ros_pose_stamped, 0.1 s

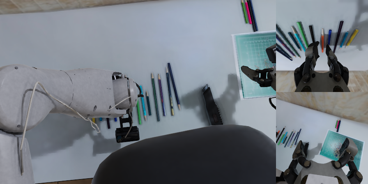R 358 -344 201, 78 23 -58, 29 -96 1, 121. L 310 65 26, 0 0 -100, 3 100 0, 20. Camera 192 25 1008, 15 -2 -99, -16 -99 0
right_pose: {position: {x: 0.3576, y: -0.3435, z: 0.2007}, orientation: {x: -0.879, y: -0.131, z: -0.454, w: 0.063}}
right_gripper: {position: 0.1206}
left_pose: {position: {x: 0.3099, y: 0.0645, z: 0.0262}, orientation: {x: 0.017, y: 1.000, z: -0.001, w: 0.002}}
left_gripper: {position: 0.0203}

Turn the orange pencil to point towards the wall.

left_pose: {position: {x: 0.3104, y: 0.0653, z: 0.0157}, orientation: {x: 0.017, y: 1.000, z: 0.000, w: 0.003}}
left_gripper: {position: 0.0190}
